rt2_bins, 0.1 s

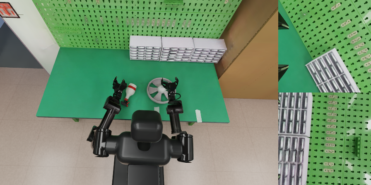R 654 -210 254, 99 10 10, 9 -99 6, 107. L 618 225 218, 99 1 -15, -7 -87 -50, 63. Camera -151 36 1397, 48 1 -88, 5 -100 2

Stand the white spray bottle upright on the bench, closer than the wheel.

0 128 128 128 128 128 128 0 124 125 124 155 139 120 107
